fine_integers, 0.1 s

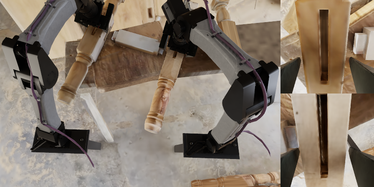R 358 -149 149, 39 -13 -91, -29 -96 1, 87. L 454 182 158, 39 -12 -91, -29 -96 0, 87. Camera -44 -12 815, 30 0 -95, 3 -100 1
35750,-14899,14884,29704,-4341,6329,8669,45385,18190,15767,29817,-4388,6335,8687

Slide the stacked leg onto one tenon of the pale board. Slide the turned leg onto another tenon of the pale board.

35682,-14817,15153,29771,-4349,6393,8680,45398,18278,15434,29852,-4404,6236,8695
